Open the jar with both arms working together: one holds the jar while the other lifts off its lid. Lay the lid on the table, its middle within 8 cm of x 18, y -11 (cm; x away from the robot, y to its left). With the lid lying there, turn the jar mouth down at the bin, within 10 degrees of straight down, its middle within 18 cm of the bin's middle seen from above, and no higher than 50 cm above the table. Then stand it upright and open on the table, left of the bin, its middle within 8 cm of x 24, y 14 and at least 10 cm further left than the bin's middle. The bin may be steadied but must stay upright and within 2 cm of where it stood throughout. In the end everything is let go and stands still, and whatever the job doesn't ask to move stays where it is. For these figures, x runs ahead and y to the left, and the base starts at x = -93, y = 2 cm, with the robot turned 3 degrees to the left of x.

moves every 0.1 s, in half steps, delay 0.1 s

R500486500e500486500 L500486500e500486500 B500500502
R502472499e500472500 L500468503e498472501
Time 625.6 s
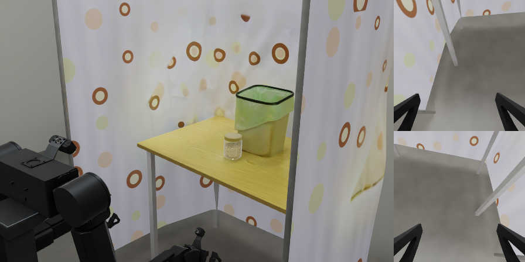C519 R513751613560553560576483438099e444727517 L403754695544555571579513440099e327728606

R502458499e501458502 L500456503e498458501
R502448499e500446500 L500444500e500446500
R500438500e501438502 L500436500e500438500
R502430499e501430502 L501428502e498430501
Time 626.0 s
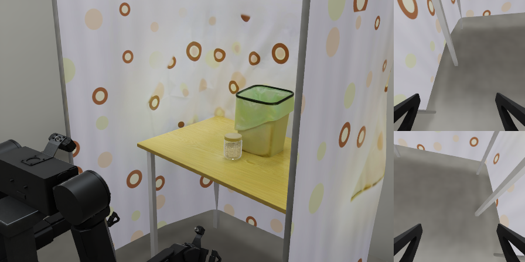C519 R513749613560553560576483438099e444725517 L403752695544556570579513440100e327726606

R501422502e500422500 L501420502e501422502
R501416502e500414500 L504412502e500414500
R501416502e498406501 L502408503e500406500
R501416502e498398501 L502410503e500398500
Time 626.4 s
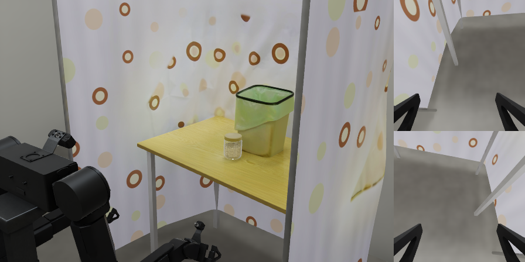C519 R513744613560553559576483438099e444722517 L403747694543557570579512441100e326723606

R503418500e497392502 L502410503e500392497
R504416502e495384504 L502412503e504384495
R504414502e494376505 L501410502e504376492
R502412503e492370506 L502410503e504370492
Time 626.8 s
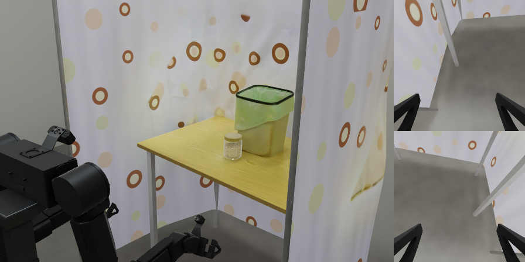C519 R513737612560554559576483438099e445719517 L402741694543557570579512441100e326719607

R504426505e489376506 L502422503e506376491
R504440505e486384508 L504436505e509382488
R504438505e486376508 L504432502e509374488
R504442502e486382508 L502440503e509380488
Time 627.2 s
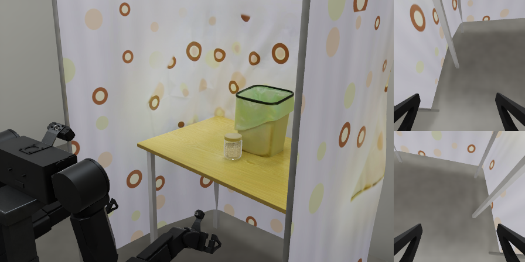C519 R513732612561553559576483438099e446716516 L402736694544556570579513441100e325716607

R504434505e486374508 L504432502e509372488
R502440503e486380508 L502438503e509378488
R504432505e486372508 L502428503e509370488
R502440503e486378508 L502434503e509376488
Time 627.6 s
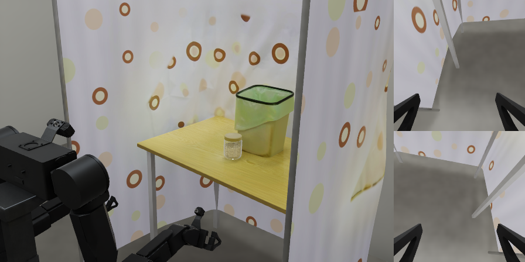C519 R513729612561553559576483438099e446713516 L402733694543557570579513441100e325713607

R504446505e486384508 L504440505e509382488
R504438502e486376508 L502432503e509374488
R504442502e486382508 L501440502e509380488
R504434502e486374508 L502432503e509372488
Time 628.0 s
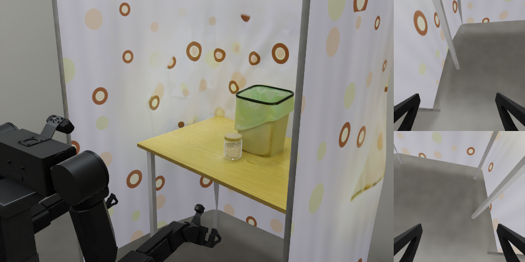C519 R513726612561553559576483438099e446710516 L402730694544556570579513441100e325710607

R504442502e486380508 L502438503e509378488
R505432504e486372508 L502430503e509370488
R504440502e486378508 L502436503e510376487
R505446504e486384508 L502440503e509382488
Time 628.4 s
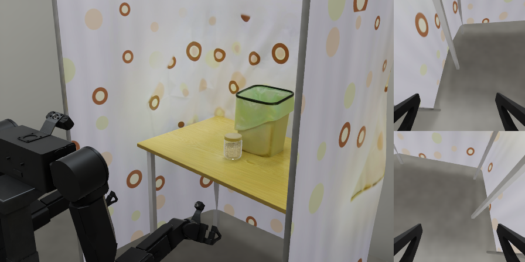C519 R513723612560554559576483438099e446707516 L402727694543557570579513441100e325707607

R504438502e486376508 L502432503e510374487
R504442502e486382508 L501440504e510380487
R504434502e486374508 L502432503e509372488
R504442502e486380508 L502438503e509378488
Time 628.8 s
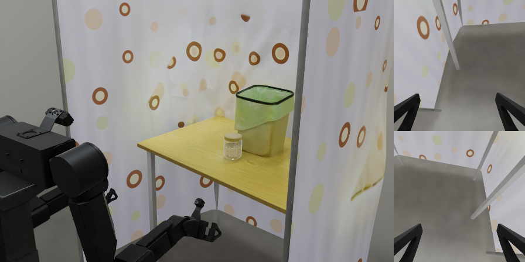C519 R513720612561553559576483438099e446704516 L402724694544556570579513441100e325704607

R505432504e486372508 L502430503e510370487
R504440502e486378508 L502436503e509376488
R505444504e486384508 L501440504e509382488
R504438502e486376508 L502434503e510374487
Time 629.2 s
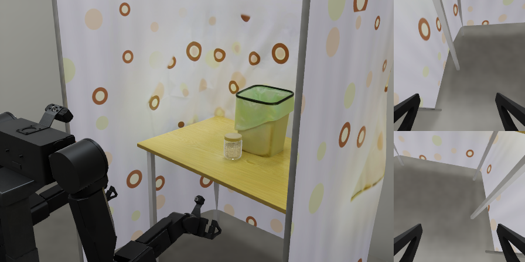C519 R513717612560553559576483438099e446701516 L402721694544556570579513441100e325701607

R504442502e486382508 L501440504e510380487
R504434502e486374508 L501432504e510372487
R504442502e486380508 L502438503e510378487
R504434502e486372508 L502430503e510370487
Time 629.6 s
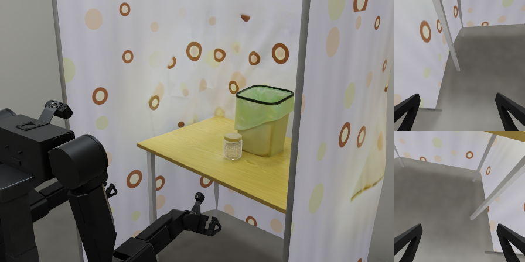C519 R513714612561553559576483438099e446698516 L402718694544557570579513441100e325698607

R504440502e486378508 L502436503e510376487
R504446505e486384508 L501442504e510382487
R505438504e486376508 L502434503e510374487
R502442503e486382508 L501440502e509380488
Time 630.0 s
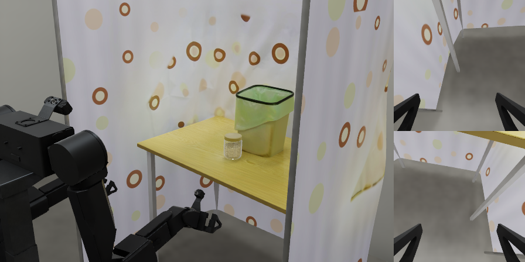C519 R513711612561553559576483438099e446695516 L403714694544556570579513441100e325695607

R502434503e486374508 L502432503e509372488
R502440503e486380508 L502438503e510378487
R504432505e486372508 L502430503e510370487
R504440502e486378508 L501436504e509376488
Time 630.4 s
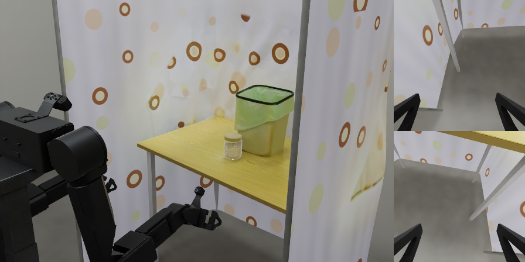C519 R513708612561553559576483438099e446692516 L402712694543557570579513441100e325692607

R505444504e486384508 L502440503e510382487
R504438502e486376508 L502434503e510374487
R504442502e486382508 L501440504e510380487
R504434502e486374508 L501432504e510372487
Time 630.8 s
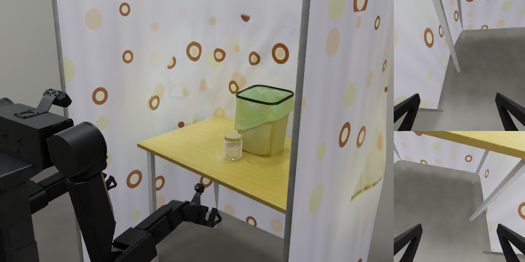C519 R513705612561553559576483438099e446689516 L402709694544556570579513441100e325689607

R504442502e486380508 L502438503e510378487
R504434502e486372508 L502430503e509370488
R504440502e486378508 L502436503e510376487
R505446504e486384508 L502440503e510382487
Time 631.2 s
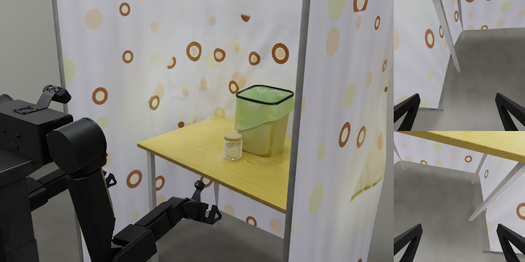C519 R513702612560553559576483438099e446686516 L402706694543557570579513441100e325686607

R504438502e486376508 L502434503e510374487
R504442502e486382508 L500440503e509380488
R504434502e486374508 L501432504e510372487
R504442502e486380508 L501438504e510378487
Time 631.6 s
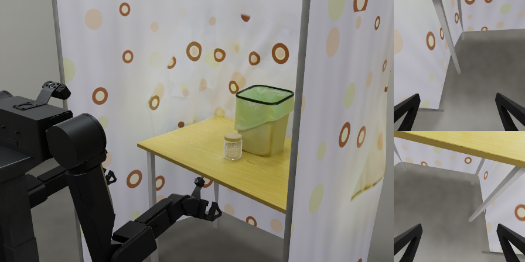C519 R513699612561553559576483438099e446683516 L402703694544556570579513441100e325683607

R505432504e486372508 L502430503e510370487
R504440502e486378508 L502436503e510376487
R505446504e486384508 L502442503e510382487
R504438502e486376508 L501434504e510374487
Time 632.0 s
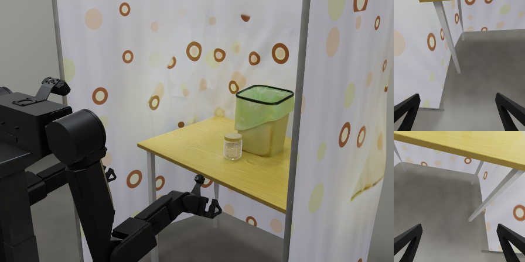C519 R513696612561553559576483438099e446680516 L402700694544556570579513441100e325680607

R504442502e486382508 L500440503e510380487
R504446502e486386508 L501444504e509384488
R504454502e486392508 L502452503e510392487
R504460502e486398508 L501456502e510398487
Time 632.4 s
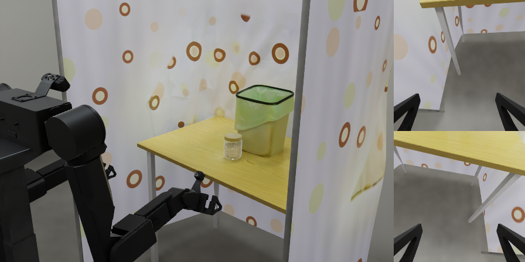C519 R513693613561552560576483438099e446677516 L403696694544555571579513440100e325677607

R503464500e486404508 L500464500e509402488
R502464499e486410508 L497466502e507408490
R503462500e488416507 L498466501e509414488
R501464502e488420507 L500466500e507420490
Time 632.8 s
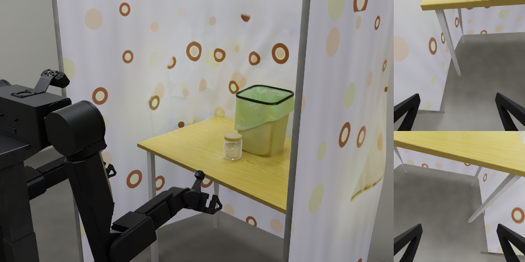C519 R513692613560553560577483438099e446674516 L403695695544555571579513440100e325674607

R500466500e488426507 L502464499e508426491
R498464501e488432507 L503466498e508432491
R500466500e489438506 L505466496e508438491
R502466499e492444503 L502466499e507444492
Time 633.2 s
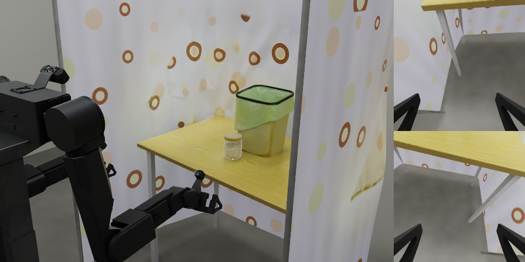C519 R513692613560553560577483438099e445671517 L403695695544555571579513440100e326671607

R502466499e494448502 L500466500e504448495
R500466500e496454501 L498464501e502454499
R498466501e498460501 L500466500e500458497
R500468500e498464501 L500468500e502464499
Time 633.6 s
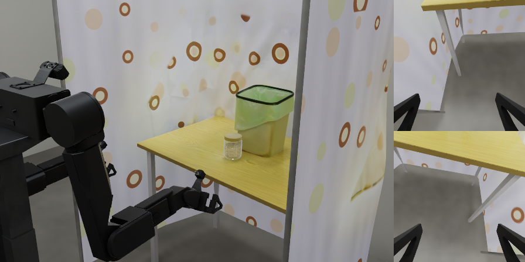C519 R513692613560553559576483438099e444668517 L403694695544555571579513440100e326669606

R500474500e498470501 L500474500e502470499
R500480500e498476501 L500480500e502476499
R500486500 L501484502
R500492500 L501492502
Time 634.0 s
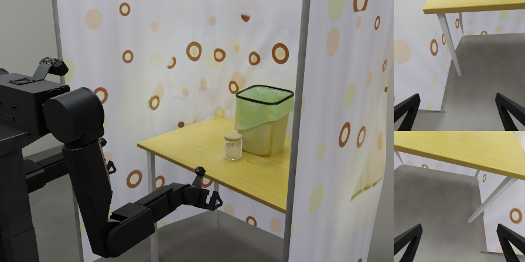C519 R513689613560553560576483438099e444665517 L403691695544555571579513440100e326666606

hold
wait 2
B505500500
B510499500
B515499500
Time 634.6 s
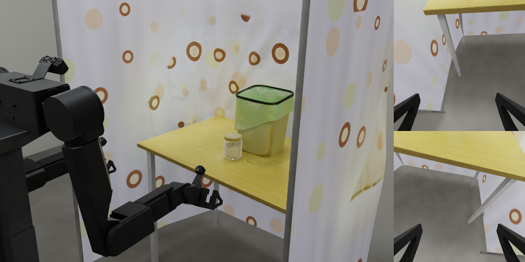C519 R513688613560553560576483438099e445665518 L403691695544555571579513440100e327665606

B518498501
B520498501
B520497500
B520497500
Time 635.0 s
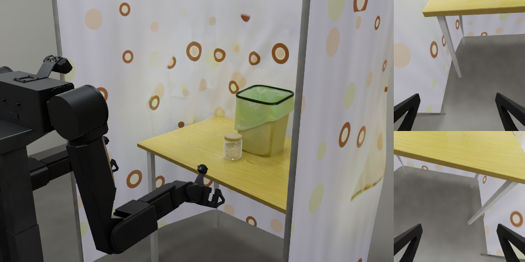C519 R516688616560553560577483438099e447665520 L405691698544555571579513441100e329665609

B520497500
B520497500
B520497500
B520497500
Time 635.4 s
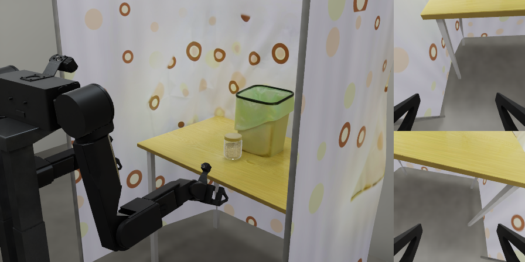C519 R519688620560553560577483438099e450665524 L408691702544555571579513441100e332665613

B520497500
B520497500
B520497500
B520497500
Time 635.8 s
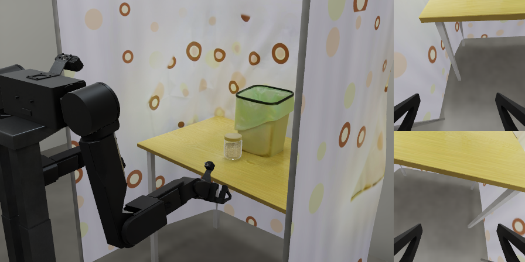C519 R522688623560553560577483438099e453665528 L412691705544555571579513441100e335665616

B520497500
B520497500
B520497500
B520497500
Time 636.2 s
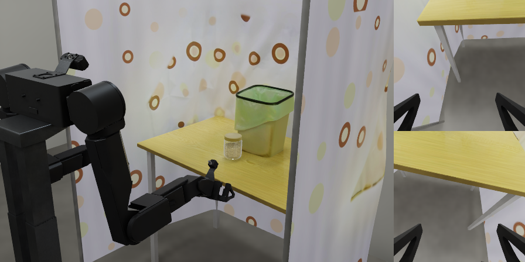C519 R526688627560553560577483438099e457665531 L415691709544555571579513441100e339665620

B520497500
B520497500
B520497500
B520497500
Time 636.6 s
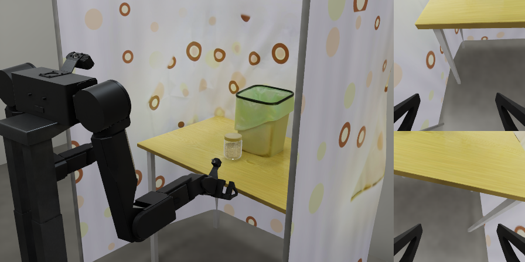C519 R529688630560553560577483438099e460665535 L418691712544555571579513441100e342665623

B520497500
B520496500
B520496500
B520496500
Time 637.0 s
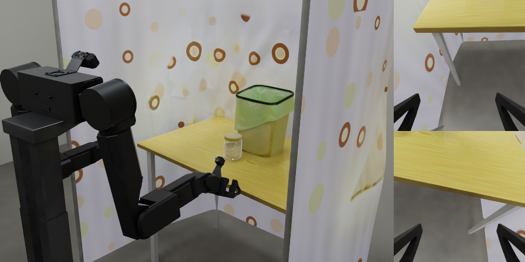C519 R532688634560553560577483438099e463665538 L421691716544555571579513441100e345665627

B520497500
B521497500
B521497500
B521497500
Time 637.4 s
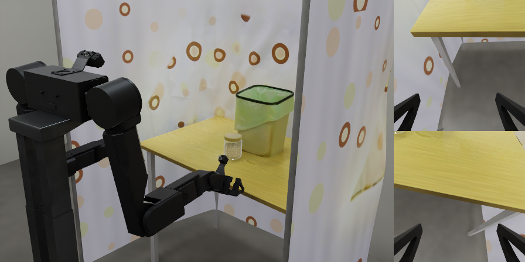C519 R535688637560553560577483438099e467665542 L425691719544555571579513441100e348665630

B520497500
B520497500
B520497500
B520497500
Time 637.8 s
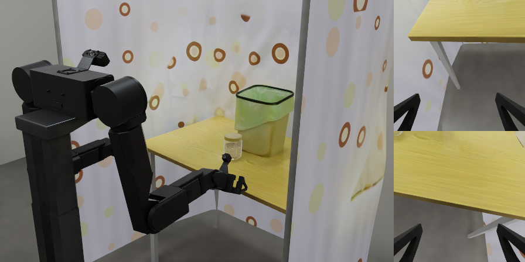C519 R539688641560553560577483438099e470665545 L428691723544555571579513441100e352665634

B520497500
B520497500
B520497500
B520497500
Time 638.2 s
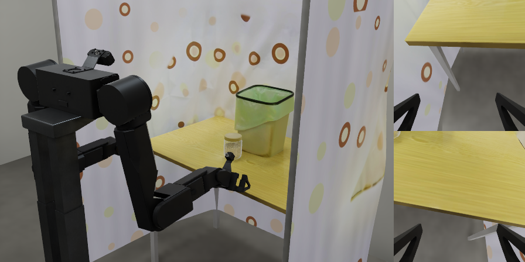C519 R542688645560553560577483438099e473665549 L431691727544555571579513441100e355665638

B520497500
B520497500
B520497500
B520497500
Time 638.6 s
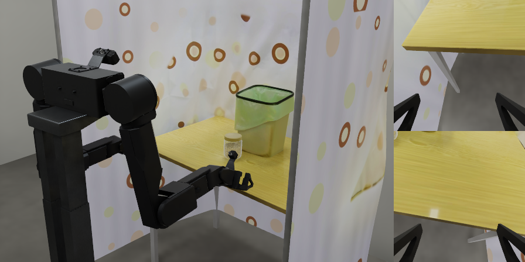C519 R545688648560553560577483438099e476665552 L435691730544555571579513441100e358665641

B520497500
B520497500
B520497500
B520496500
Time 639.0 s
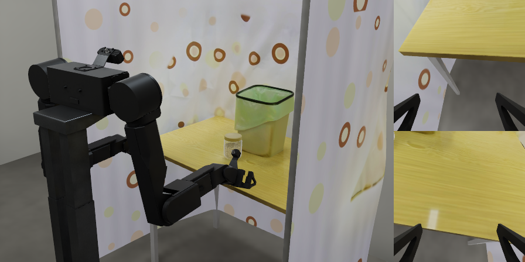C519 R548688652560553560577483438099e480665556 L438691734544555571579513441100e362665645

B520496500
B520496500
B520497500
B520497500
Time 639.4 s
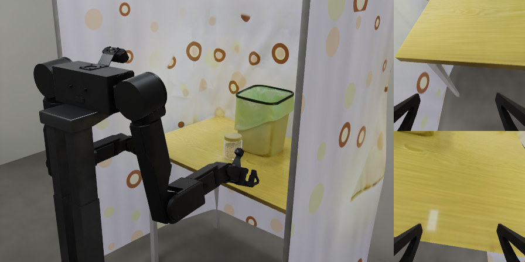C519 R552688655560553560577483438099e483665559 L441691737544555571579513441100e365665648

B520497500
B520497500
B520497500
B520497500
